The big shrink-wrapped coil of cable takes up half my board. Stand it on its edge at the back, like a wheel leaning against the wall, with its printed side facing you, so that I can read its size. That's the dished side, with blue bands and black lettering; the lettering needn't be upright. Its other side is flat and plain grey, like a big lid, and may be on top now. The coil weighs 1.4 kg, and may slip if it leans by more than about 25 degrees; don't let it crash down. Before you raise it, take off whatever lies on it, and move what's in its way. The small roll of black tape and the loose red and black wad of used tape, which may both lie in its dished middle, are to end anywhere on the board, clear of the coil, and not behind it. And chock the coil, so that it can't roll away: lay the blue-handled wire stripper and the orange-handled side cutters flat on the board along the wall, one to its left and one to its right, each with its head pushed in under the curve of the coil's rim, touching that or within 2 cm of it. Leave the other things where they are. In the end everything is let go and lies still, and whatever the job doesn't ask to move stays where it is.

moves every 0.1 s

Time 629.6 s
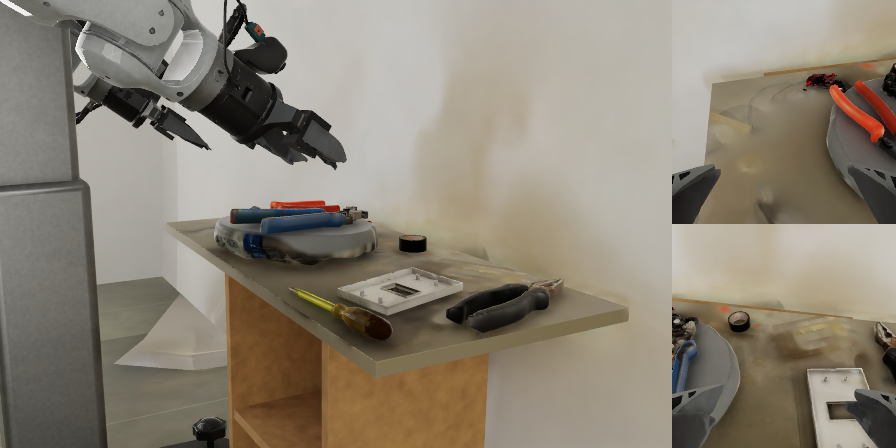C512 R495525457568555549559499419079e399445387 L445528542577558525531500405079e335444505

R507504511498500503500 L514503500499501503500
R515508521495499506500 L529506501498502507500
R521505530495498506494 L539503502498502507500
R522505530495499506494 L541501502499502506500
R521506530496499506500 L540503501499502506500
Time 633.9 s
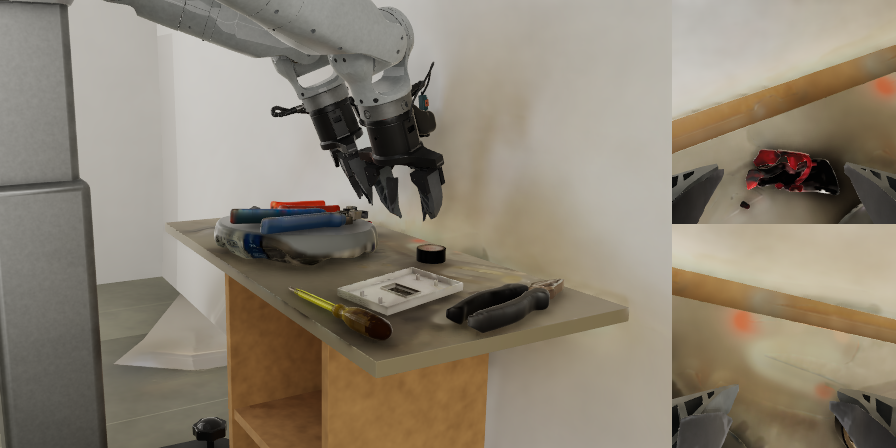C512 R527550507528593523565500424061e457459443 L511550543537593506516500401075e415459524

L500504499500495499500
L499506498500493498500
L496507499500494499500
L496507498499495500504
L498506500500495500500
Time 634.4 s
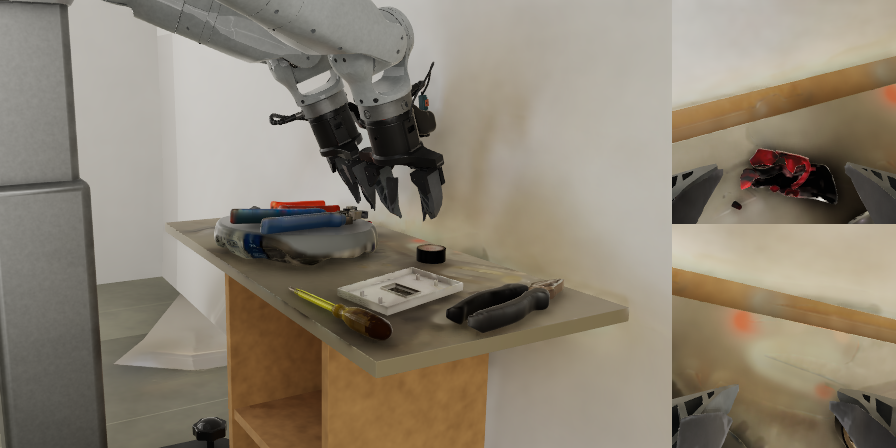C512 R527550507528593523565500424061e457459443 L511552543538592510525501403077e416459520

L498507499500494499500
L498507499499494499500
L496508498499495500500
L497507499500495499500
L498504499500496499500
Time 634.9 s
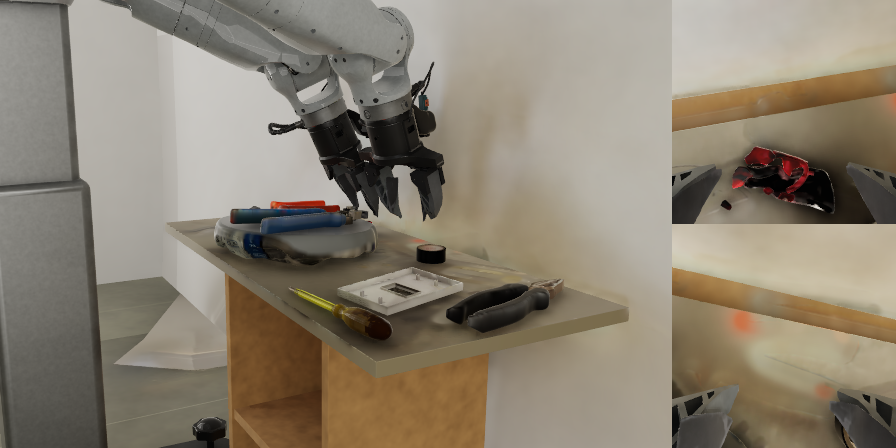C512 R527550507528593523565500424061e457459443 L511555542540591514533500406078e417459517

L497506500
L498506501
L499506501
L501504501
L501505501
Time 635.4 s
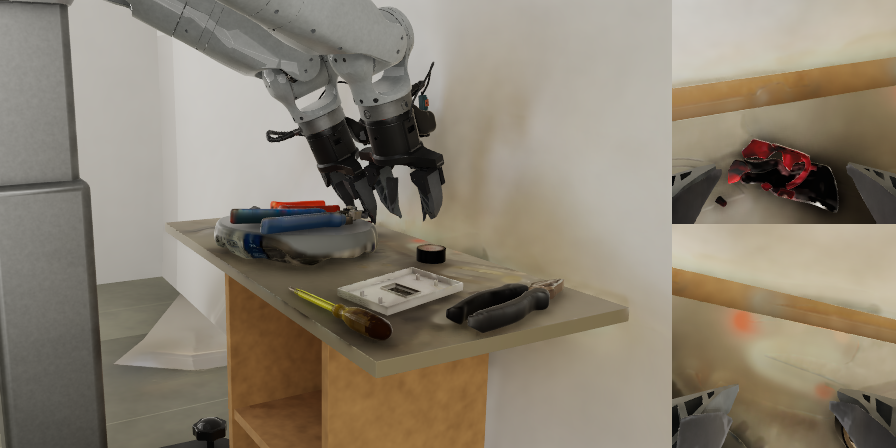C512 R527550507528593523565500424061e457459443 L510558542539591514534500406078e418459517

L500505501
L500505501
L500504500
L501504500
L500505501
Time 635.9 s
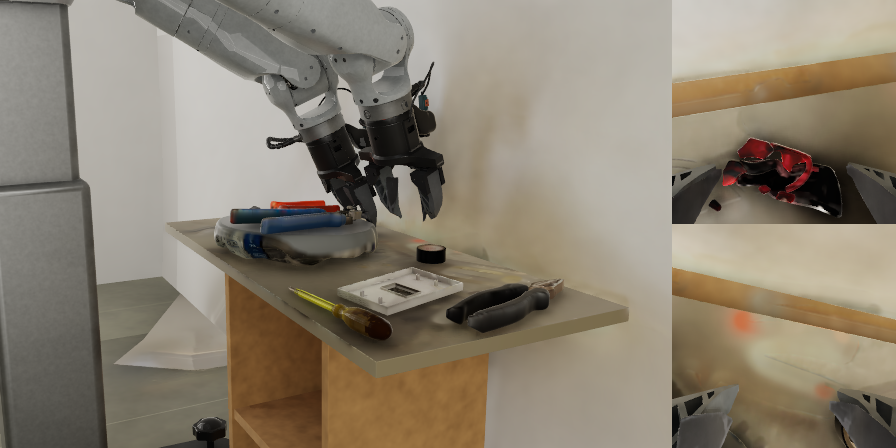C512 R527550507528593523565500424061e457459443 L510561542539591514534500406078e420458518

L500503501
L500502501
L501503501
L501503501
L500503501
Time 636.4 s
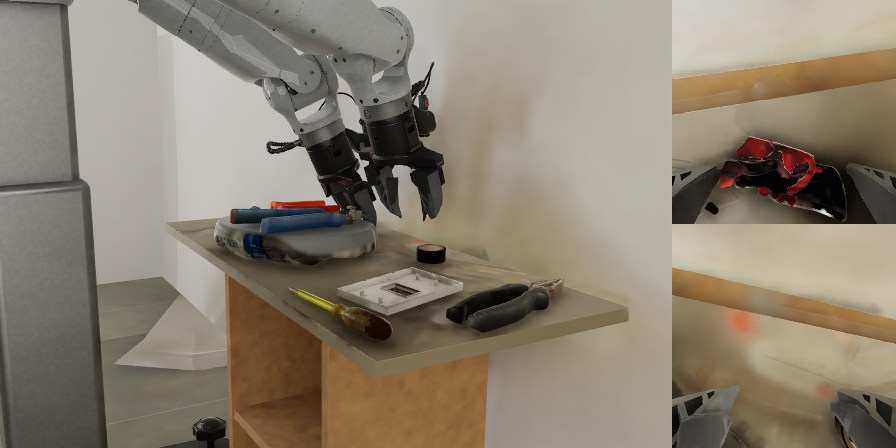C512 R527550507528593523565500424061e457459443 L510562542539591514534500406078e422456519

L500503500
L500504500
L500500500
L500500500500500500500
hold
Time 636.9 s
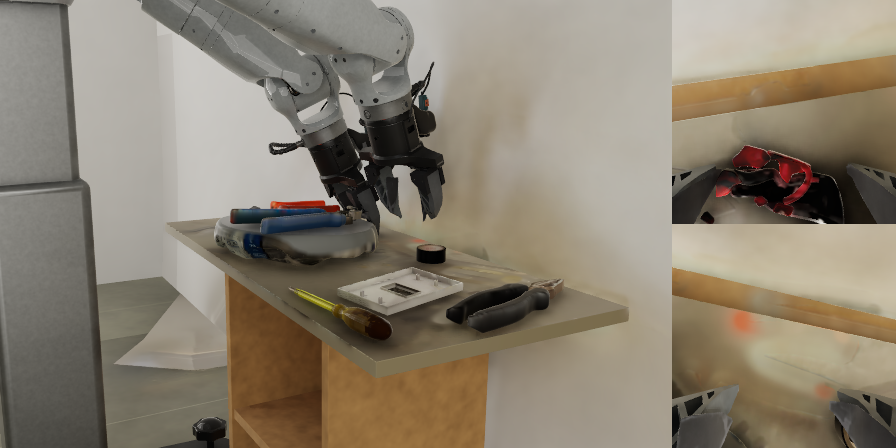C512 R527550507528593523565500424061e457459443 L512562542540590514534500406078e423456519

hold
hold
L499499501
L499499500500500500460
L499500501500500500460
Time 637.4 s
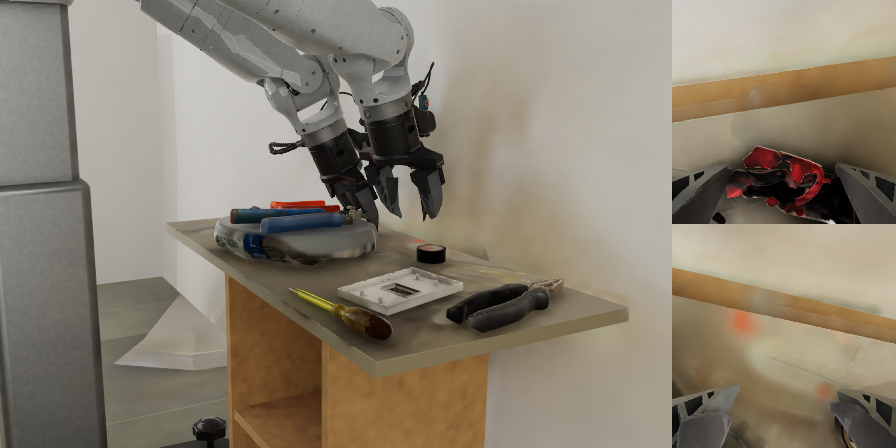C512 R527550507528593523565500424061e457459443 L512562542541590514534500406058e423456519

L499501501500500500460
L499501501500500500460
L498501501500500501460
L498501501500500501460
L498501500500500501460
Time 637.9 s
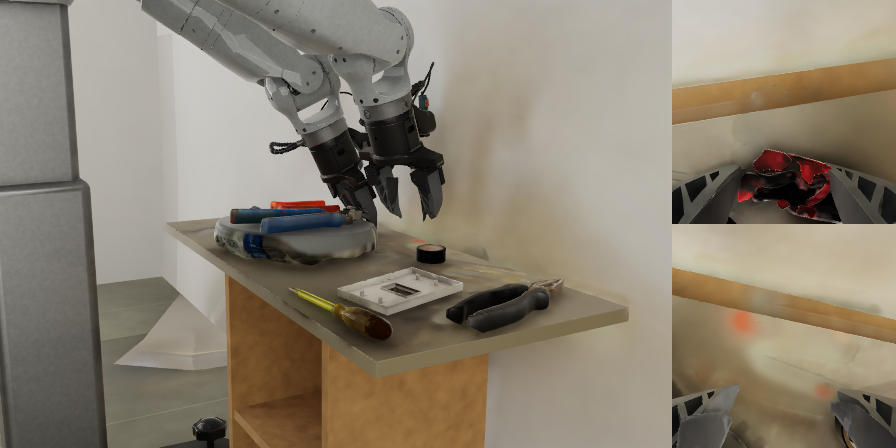C512 R527550507528593523565500424061e457459443 L512562542541590514534500406048e423456519

L498501500500500500460
L498501500
L498501500
hold
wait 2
R503500491 L499493499
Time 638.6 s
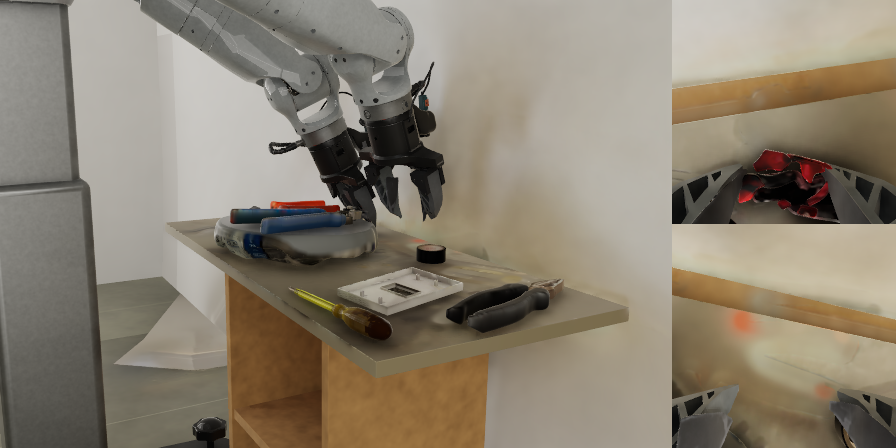C512 R528550507528593523565500424061e457459443 L511562542540590514534500406046e421457519

R505500483499502501500 L499485499
R507501472498504501500 L496480511500505499490
R508500468499504500500 L492477522501511498490
R508501470499504500500 L485484530502514499490
R505502476499503501500 L484491527501517499467
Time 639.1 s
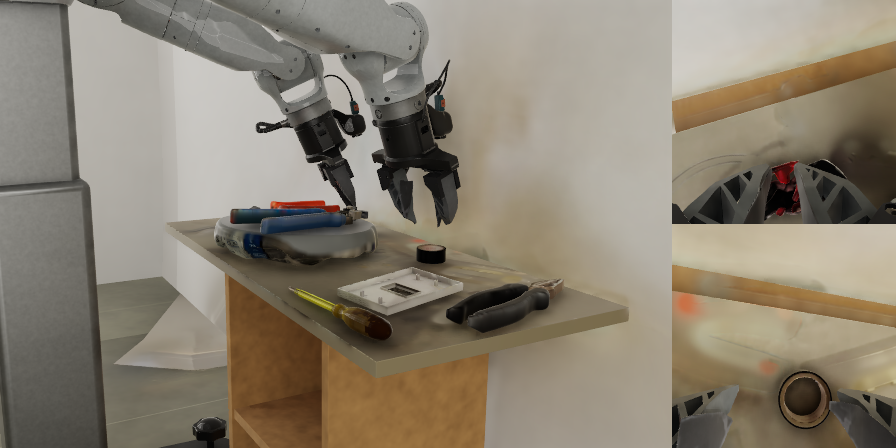C512 R531550494528594520561499421061e456461437 L505555550541591506518499402007e410461525

R503501486 L489495520501512499487
R501501493 L488495517501512498500
R499500498 L486495513500517498500
R500500500 L500500500500500500500
L500500500500500500500
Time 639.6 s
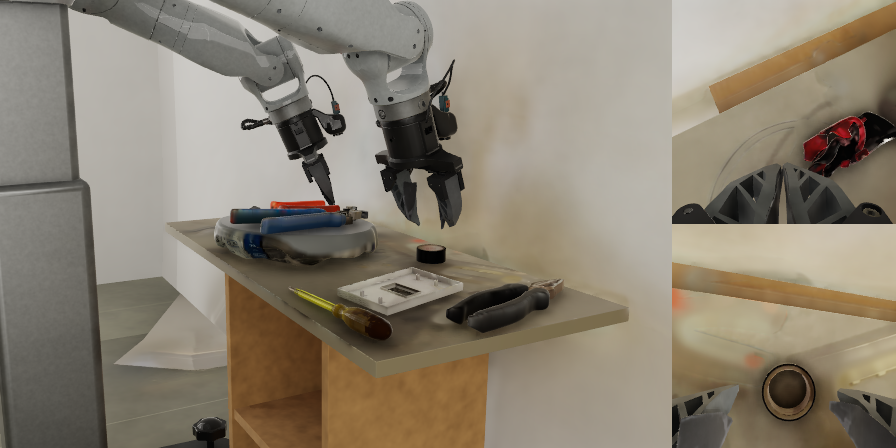C512 R532550492528594519560499420061e456461435 L498555556541591500503499400000e403460535

L502496494498505498500
L496498512
L505496497
L506496497
L506497497
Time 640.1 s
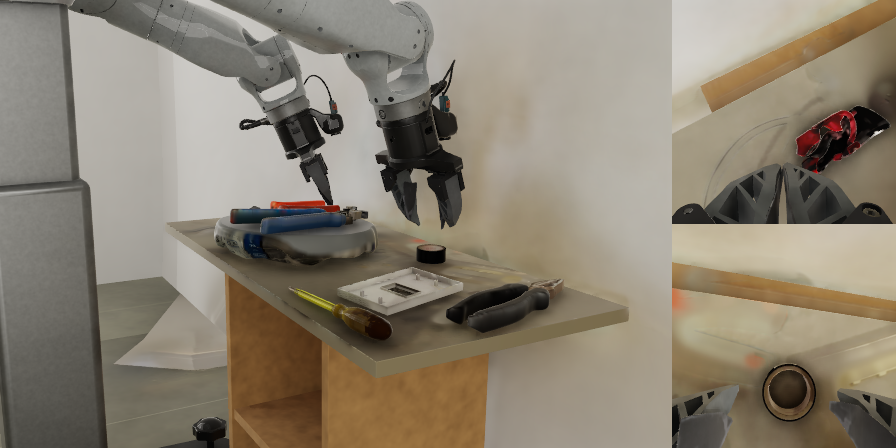C512 R532550492528594520560499420061e457461435 L497555557541591500501499400000e402460536

L505497498
L504497499
L503498499
L502499500
L502499500
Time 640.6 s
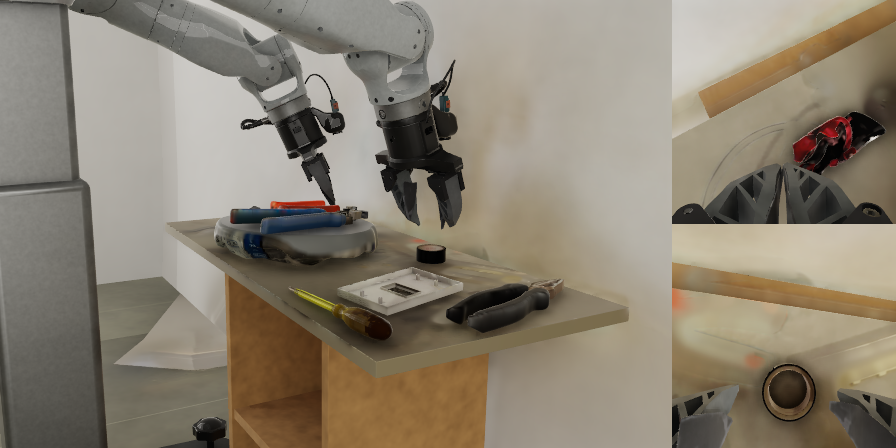C512 R532550492528594520560499420061e457461435 L498555557542591499500499400000e402460536

hold
hold
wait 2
R500505500 L501499499501505500514
R500511500 L501498498502510500507
R500516500 L500497500504514501508
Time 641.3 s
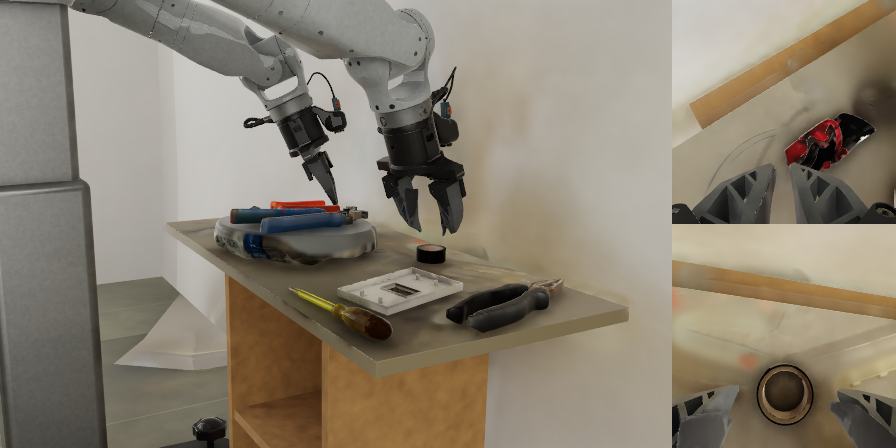C512 R533553491528594520560499420061e458460436 L499554555542591496490501400008e403459538

R500519501 L501497500505516501500
R500517501 L502496499505517500511
R499514501 L501496500505517500508
R499510502 L501497500505518501511
R499508502 L501497499505518501508
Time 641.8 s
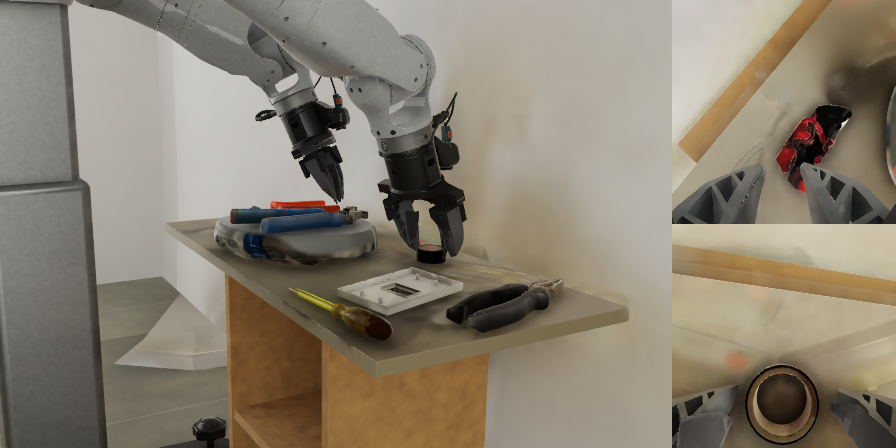C512 R533561491528594519560499420061e461458439 L500552553540591490459508409024e405456544

R499504502500500500460 L502499498505517501509
R499500502500500500460 L502501496505517501506
R499499502500500500460 L503501495505517500508
R499500501500500500462 L502501495504516500506
R499500501500500500462 L500501498503509501500
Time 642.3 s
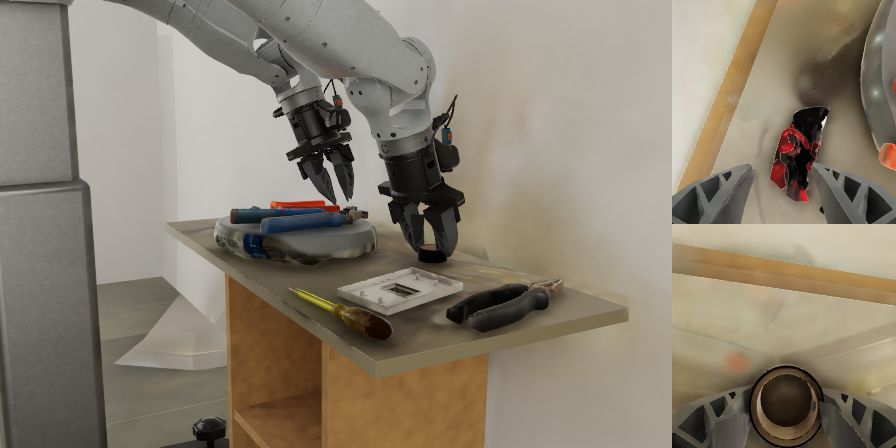C512 R533561491528594519560499420039e462458440 L501552550536592486435514426035e409453547

R499500501500500500462 L501501499503508501506
L502501496502510500506
L503501496502510500500
L501501498502507501500
L501501497502507500500
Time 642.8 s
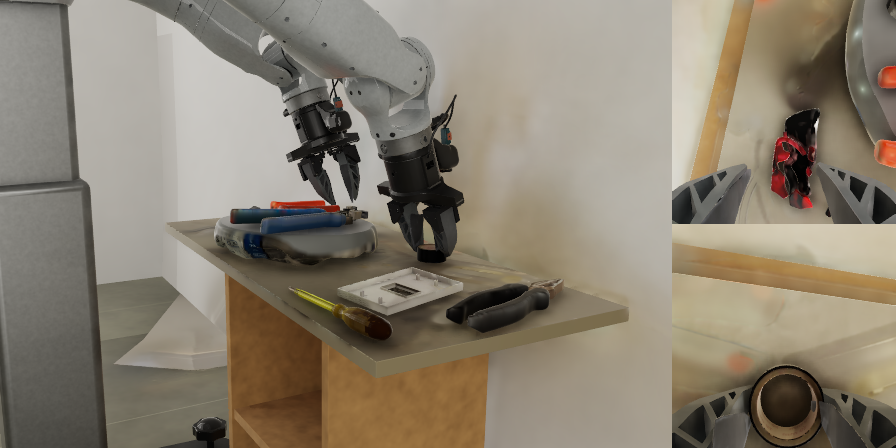C512 R533561492528594520560499420039e462458440 L502552548533593484424517437041e413451547

L502501496503509500500
L501501497502506501500
hold
hold
hold
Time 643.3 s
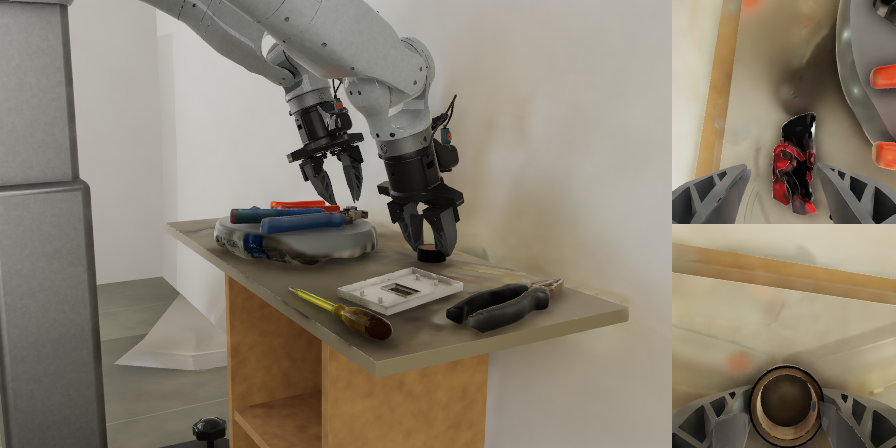C512 R533561492528594520560499420039e462458440 L503553547532593484420518443041e415451547

hold
L499505500500501500505
L499509499500501500505
L500511499
L500510499500501500500
L500509499
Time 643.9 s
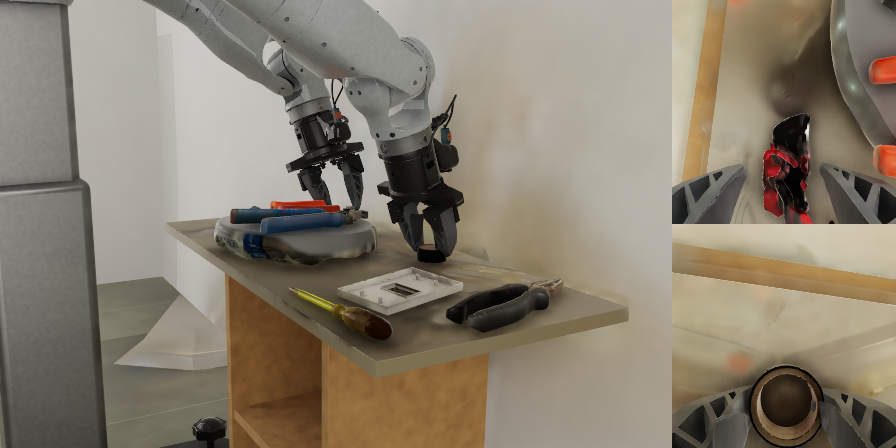C512 R533561492528594520560499420039e462458440 L502557546532593483419517444045e418451544

L500506501
L500504500
L501505501
L501505500
L500504501
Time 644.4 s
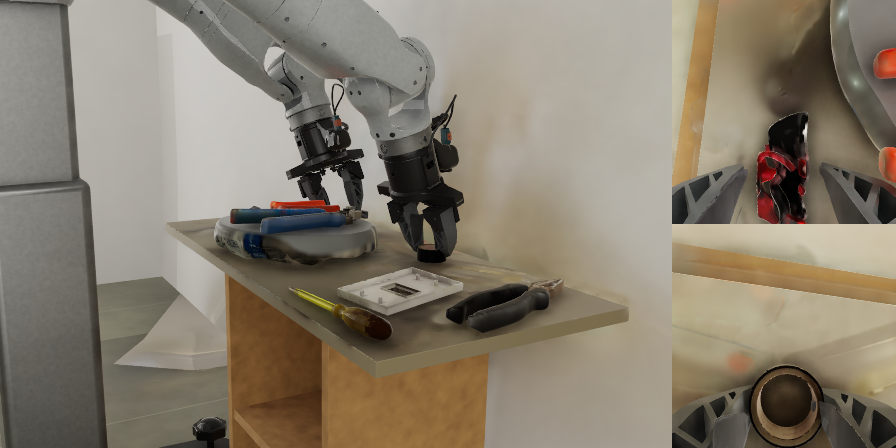C512 R533561492528594520560499420039e462458440 L502560546531593483419517444045e421450542

L500504501
L501503501501500500460
L501502500501500500460
L501501500500500500470
L500501500500500500473
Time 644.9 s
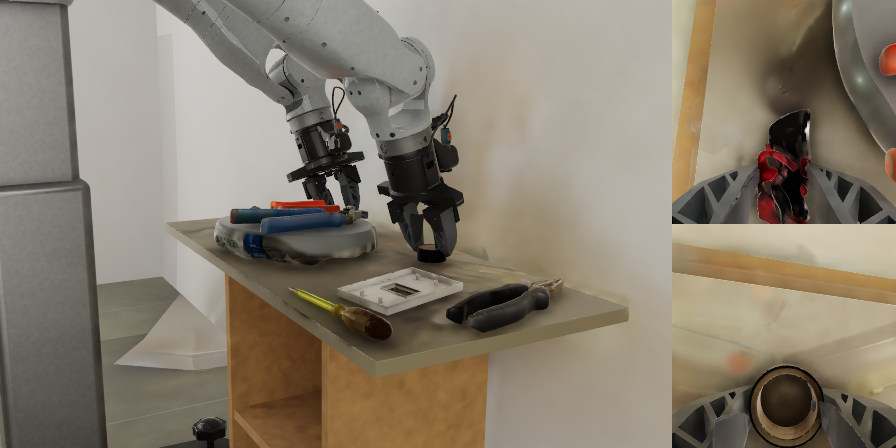C512 R533561492528594520560499420039e462458440 L503561546531593483419518445028e422450541

L499500501500500500473
L499500501500500500473
L498501501
L498502500
L498501501
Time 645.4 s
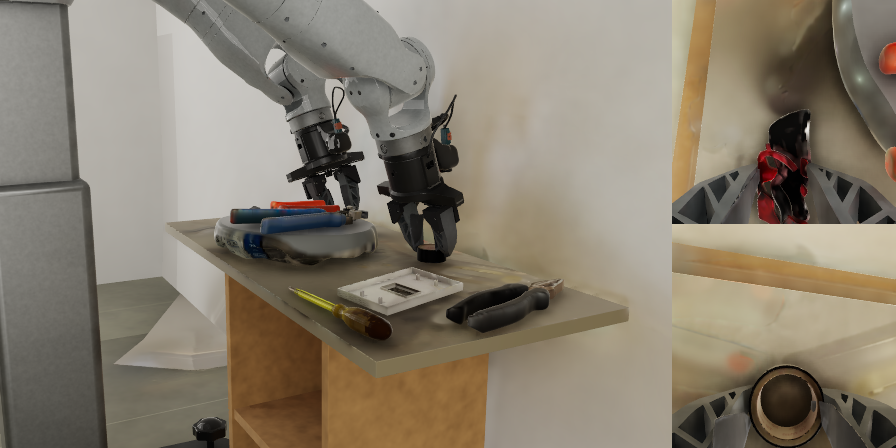C512 R533561492528594520560499420039e462458440 L503561547531593483419518445028e422450541

hold
hold
hold
hold
R500492500 L499497502
R500484500 L498494504
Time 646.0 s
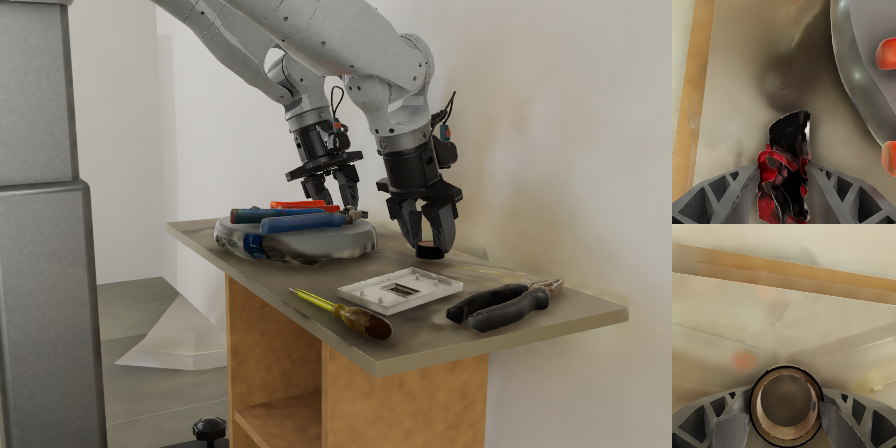C512 R532559492527594519560499420039e460459438 L502560547531594484418517445028e421450542

R493484488500496499490 L493492511500505499490
R484488476500493499490 L488493516499509499490
R481494473499493500490 L486495518500509500490
R478498475500492500490 L488496514501509500490
R476500475500490499490 L489496511500511499490
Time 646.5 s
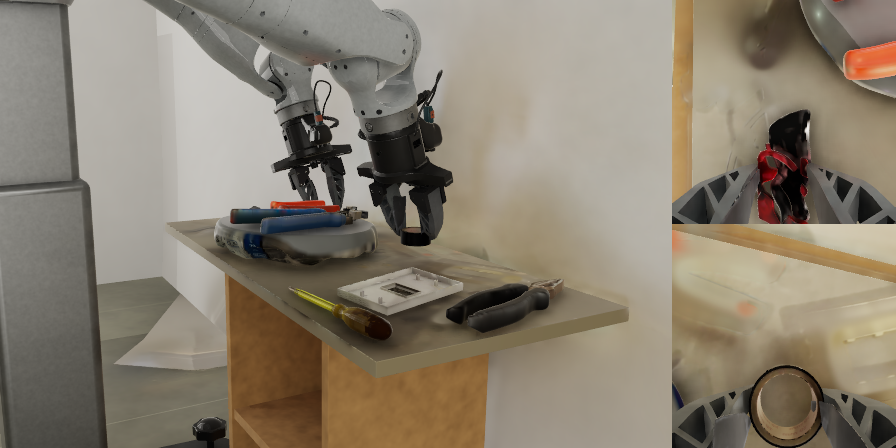C512 R525554482526594523569499427039e452463423 L495558554528593478411517458028e416449549

R472503471499490500490 L486497511500511499490
R480502481499494500490 L490498510501507500490
R479502484499494500490 L490498505500507500490
R472502485500491500490 L487498502500510500490
R467504480500490500490 L482500506500511500490
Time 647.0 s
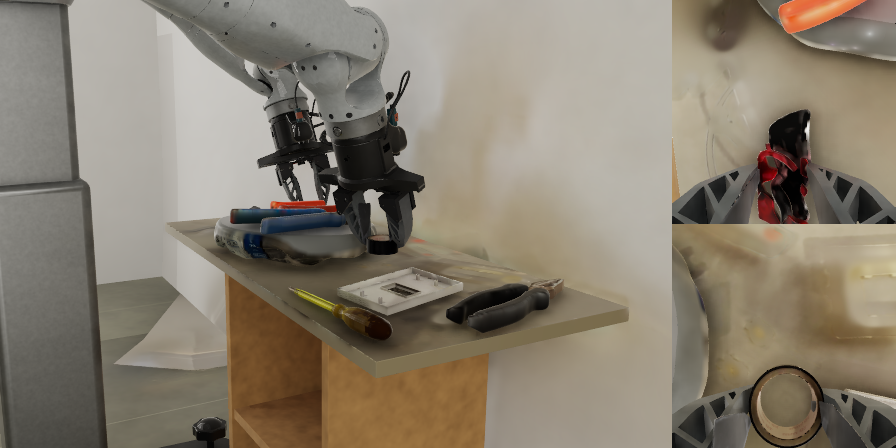C512 R513554472523594526578499438039e445463408 L488557558525593474405518473028e412448553

R476504485500493501490 L488500502500507500490
R479510488499494501490 L484500505500510500490
R479514489500493500490 L476500505500516499490
R483517491500496501490 L470500510501517500490
R493516495 L471500507500517500490
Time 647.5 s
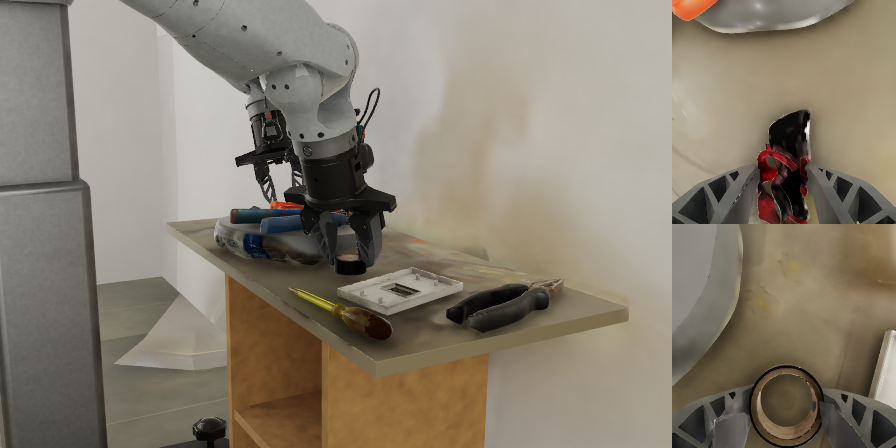C512 R504560467520594528583499445039e442461401 L476557561518593469402518497028e407447557

R498508499499500500514 L475503505500515500490
R500502501500499500513 L477506505500512500490
R500500502500499500511 L483507503500508500490
L488508503500504500490
R500489500 L495504501499502500523
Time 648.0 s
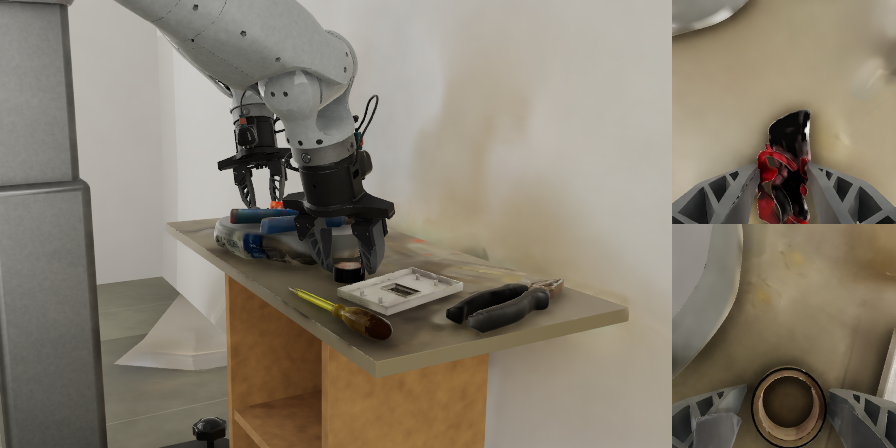C512 R503560467519594528584499445051e442461401 L467560563513593467402518513030e405446559

R500478500 L499501499499501500523
R501472500 L503499498500501500519
R500473499 L504499499
R500484500 L504489499
R500495500 L503478499
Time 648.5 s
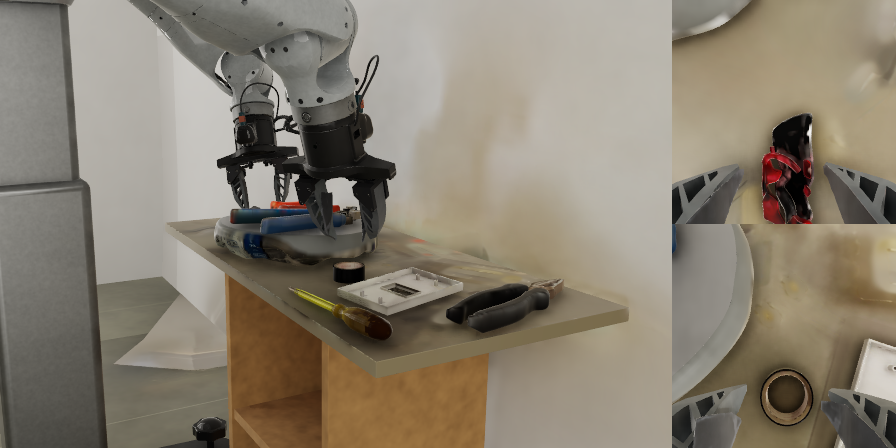C512 R504550468520594528584498445051e441460397 L467559563512594467402517514050e404446560

L503470496501503498505
L505466490502507496505
L506470488502507496500
L508475482504510496500
L510478475505514496500
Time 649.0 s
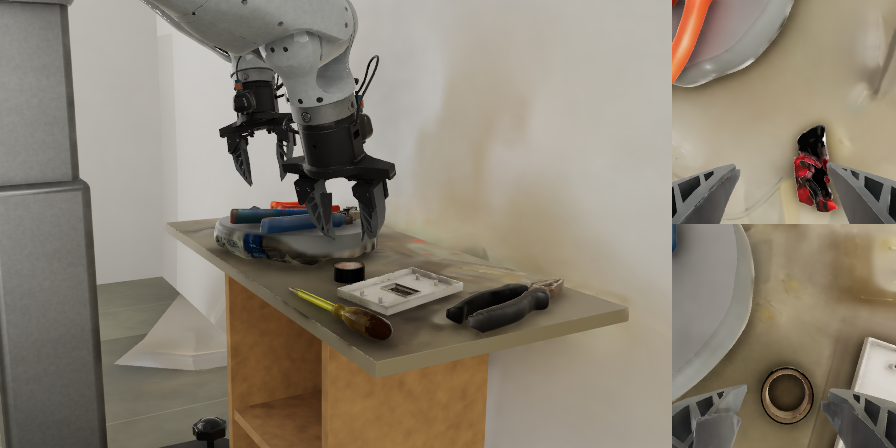C512 R503550467520594528584499445051e441460397 L469544558512595471406521527054e394441567

L508484478503511497500
Re504498496 L509492478503510497500
Re504498496 L511496474505512497500
L513496469504511497500
L514496468504511497500
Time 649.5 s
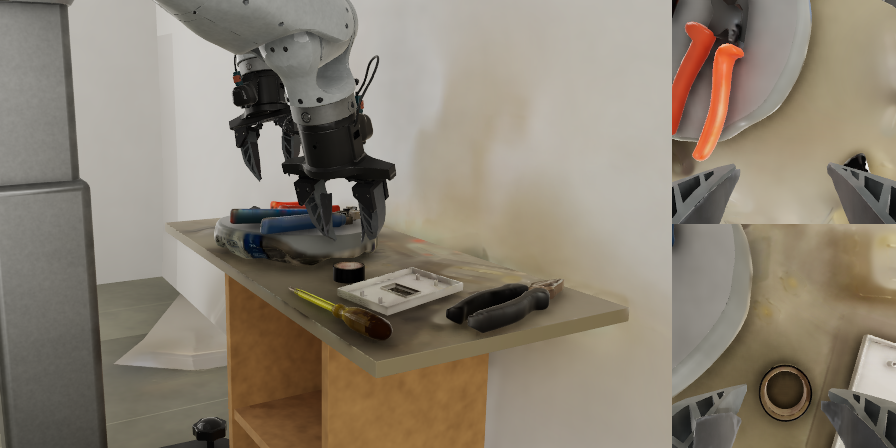C512 R503550467520594528584498445051e441459396 L474541545512596476415522547054e395442566

L514497468505513496500
L513497468503512496500
L511497471503510497500
L511497475504509498500
L511497475503509498500
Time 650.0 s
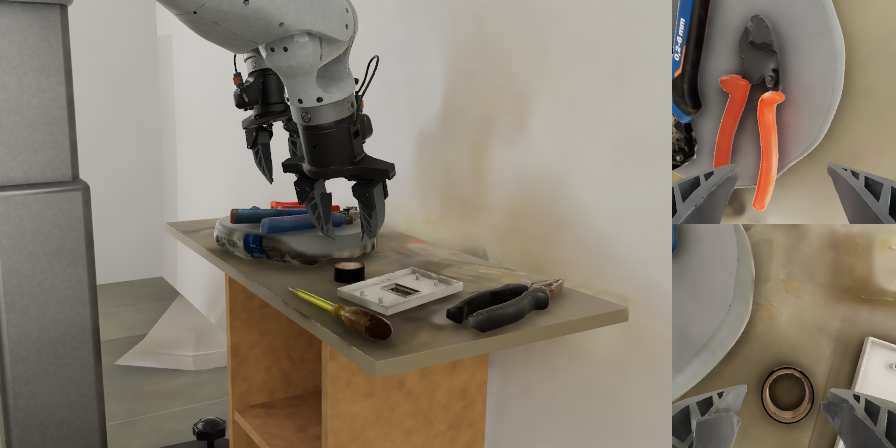C512 R503550467519594528584499445051e442459396 L478540532512597480425522563054e400444563

L509497481503507498500
L505498488501504499500
L505498490501504499500
L505499491502504499500
L505498489501504499500
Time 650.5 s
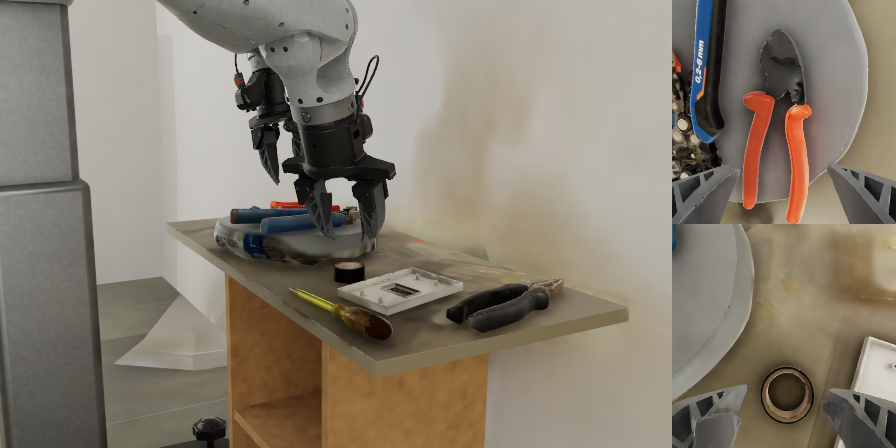C512 R503550467520594528584499445051e442459396 L481540525512598483432521570054e403446560

L504498492501503499500
L504498494501503499500
L504499493501503499500
Re505498496 L504498493
Re505498496 L504498493501502499500
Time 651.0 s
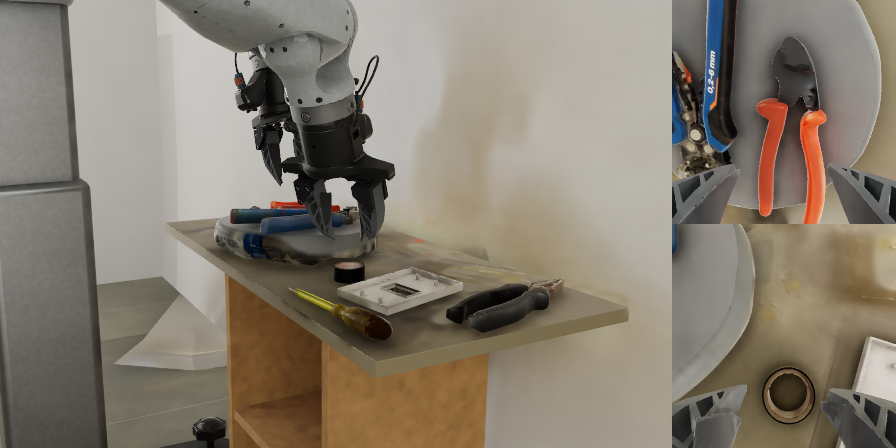C512 R503550467520594528584499445051e442459396 L482539522513598484435521573054e404446559

L504499495
L502499496
L502499499
hold
hold
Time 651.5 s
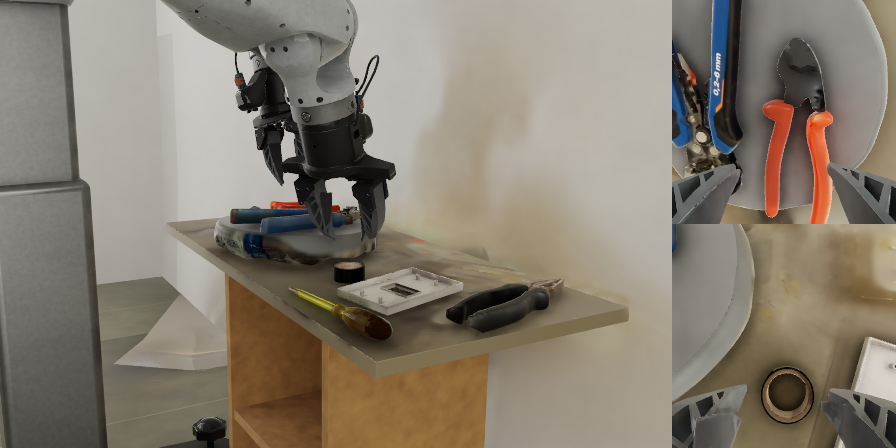C512 R503550467519594528584499445051e443459395 L483539521513598484436521574054e405446559

hold
hold
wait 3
L499502500501501501505
L499505501503500503505
L499506500504500504500
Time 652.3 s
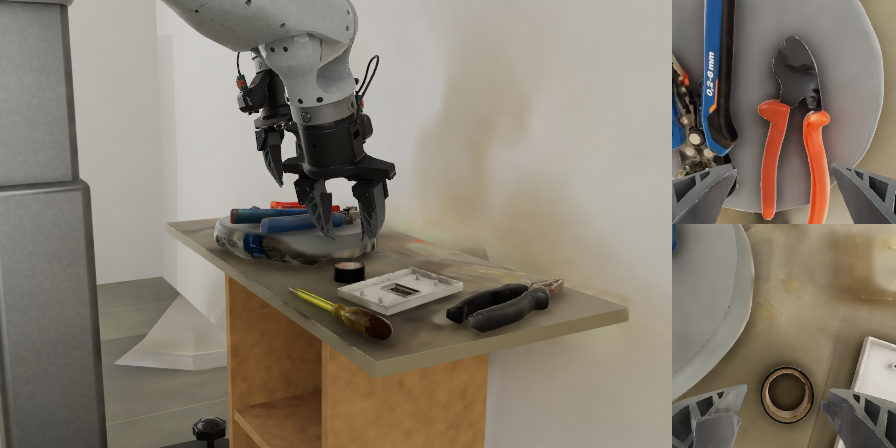C512 R503550467520594528584499445051e443459395 L483540522511599487436516575058e407447558

L499505500503499503500
L499505500503499503500
L499506500503500502500
L500505499502500501500
L499506501502499502500
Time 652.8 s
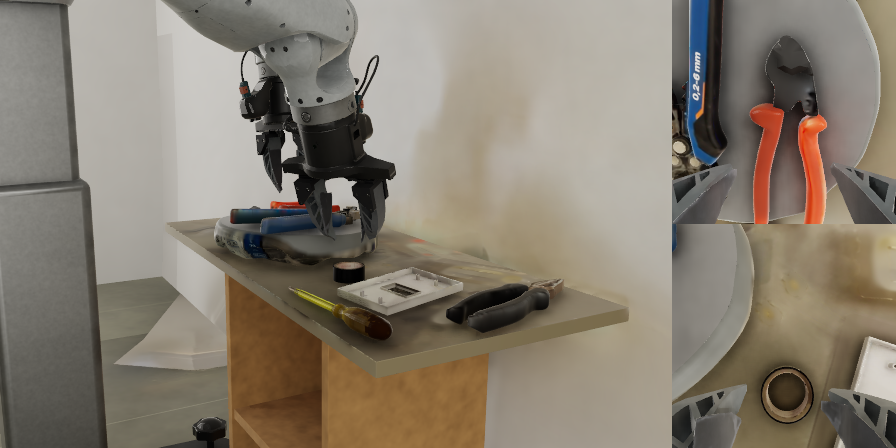C512 R503550467520594528584499445051e443459395 L482543522506600492435510575058e410448555

L500506501
L500506500501500501500
L500506500502500501500
L500505499
L500505500
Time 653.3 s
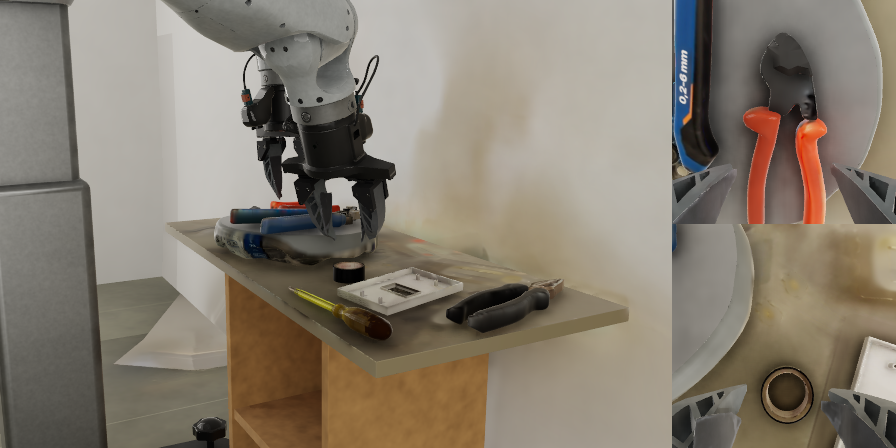C512 R503550467520594528584499445051e443459395 L482546522505600495434507575058e412449553

L500506501
L499505499
L498505499
L498506498
L498507498
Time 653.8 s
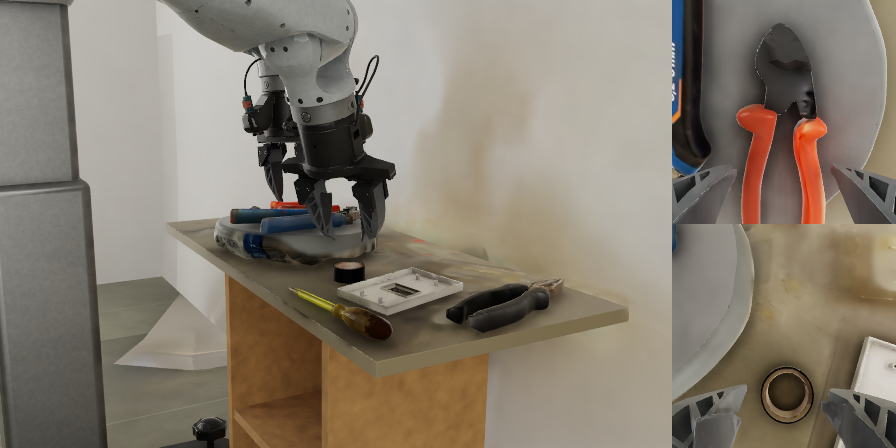C512 R503550467520594528584499445051e443459395 L483548522505600495434507575058e412449552

L498506498
L498505499
L498505498
L498505498
L498505498
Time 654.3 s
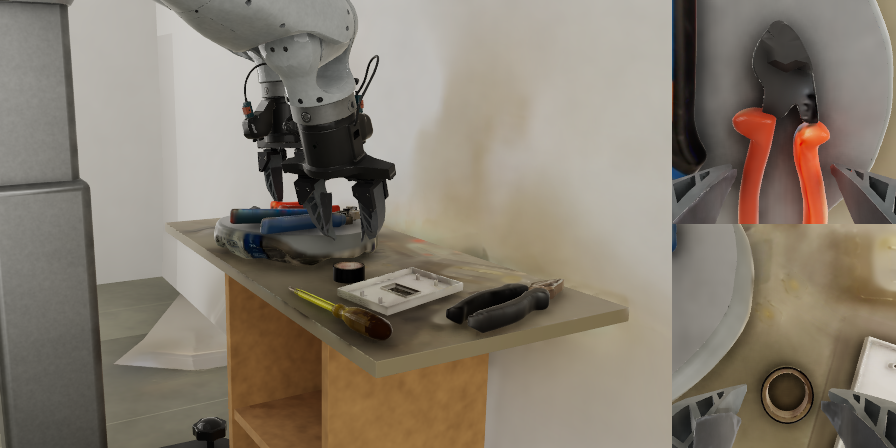C512 R503550467520594528584499445051e443459395 L483550522505600495434507575058e413449551

L499505498
L498505498
L498505498
L498504499
L498504498
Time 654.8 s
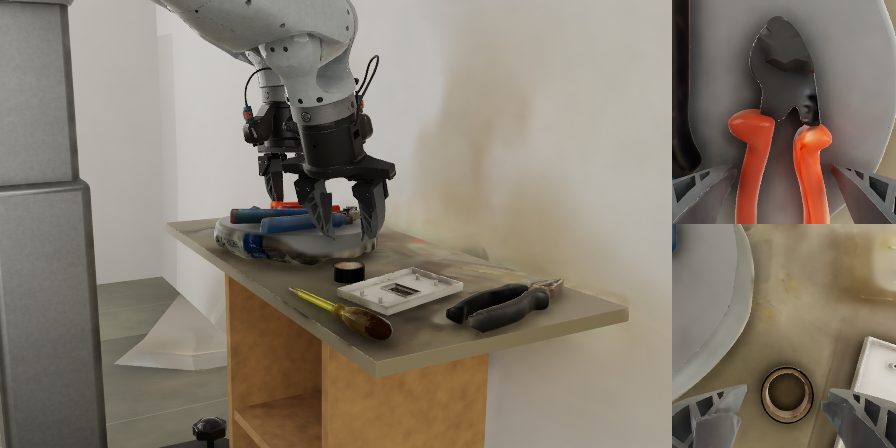C512 R503550467520594528584499445051e443459395 L483552522505600495434507575058e413450550

L498502498
L498500498
L498500498499500501460
L498500499499500501460
L499500500500500500460
